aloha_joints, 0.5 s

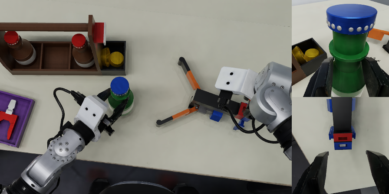R joints -98 -65 86 3 23 54 76, 302 -196 137, -1 0 -100, 96 -27 -1, 49. L joints -7 47 -19 -28 -40 17 1, 302 86 93, 81 -52 -27, -54 -84 1, 33. Camera 80 3 967, 25 3 -97, 11 -99 0
[-0.120, 0.825, -0.337, -0.487, -0.691, 0.304, 0.011, 0.40, -1.709, -1.138, 1.503, 0.059, 0.396, 0.935, 1.330, 0.59]

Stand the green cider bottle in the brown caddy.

[0.195, 0.854, 0.107, -0.542, -0.820, 0.241, 0.159, 0.00, -1.711, -1.142, 1.513, 0.059, 0.411, 0.934, 1.317, 0.60]
